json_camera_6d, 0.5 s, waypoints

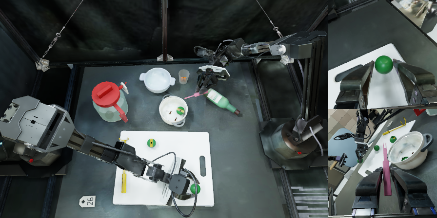R 141 -69 819, -62 75 -22, -52 -19 83, 13. L 106 273 708, 83 44 33, -36 89 -28, 35. Camera 811, -1 -44 -90
{"right": {"position": [0.141, -0.069, 0.819], "rotation": [-0.585, -0.633, -0.507, -0.519, -0.188, 0.834], "gripper": 0.013}, "left": {"position": [0.106, 0.273, 0.708], "rotation": [0.419, -0.115, -0.901, -0.358, 0.891, -0.279], "gripper": 0.035}}

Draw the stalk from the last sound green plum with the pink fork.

{"right": {"position": [0.141, -0.069, 0.819], "rotation": [-0.585, -0.633, -0.507, -0.519, -0.188, 0.834], "gripper": 0.000}, "left": {"position": [0.093, 0.207, 0.704], "rotation": [0.233, 0.180, -0.956, -0.309, 0.945, 0.103], "gripper": 0.031}}
